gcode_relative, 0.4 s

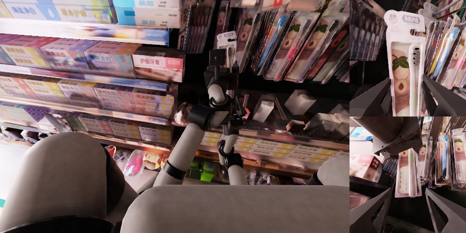R 492 -145 213, 71 13 69, -4 -97 22, 68. L 534 -122 338, 87 -42 24, -47 -85 24, 51. Base. Camera 64 62 563, 69 0 -72, 0 -100 0

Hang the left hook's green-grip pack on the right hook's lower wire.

T1 G91 G1 X20.3 Y3.4 Z20.5 A-0.4 B0.1 C0.6 S69.9
T2 G91 G1 X0.0 Y0.0 Z0.0 A0.0 B0.0 C0.0 S39.2
